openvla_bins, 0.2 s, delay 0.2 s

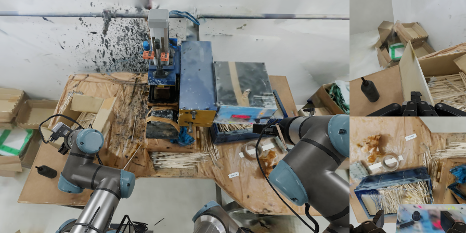R 317 42 642, 1 2 100, -100 -5 1, 87. L -456 99 816, -65 8 75, 44 -77 46, 1. Camera 996, 0 -50 -87

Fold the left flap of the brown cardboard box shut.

128 128 128 128 128 128 254 130 135 150 125 140 138 1
